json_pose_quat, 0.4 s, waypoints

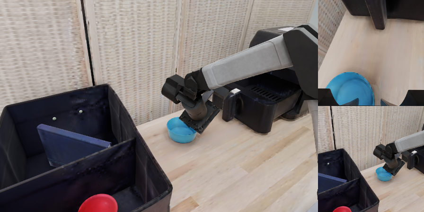R 421 32 56, 33 -61 -72, -94 -24 -22, 40. Camera -9 461 491, 72 -48 -50, -54 -84 2
{"arm": {"position": [0.421, 0.032, 0.056], "rotation": [0.138, 0.707, -0.600, 0.348], "gripper": 0.040}}

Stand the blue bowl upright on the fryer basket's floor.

{"arm": {"position": [0.426, 0.026, 0.025], "rotation": [0.128, 0.713, -0.595, 0.348]}}
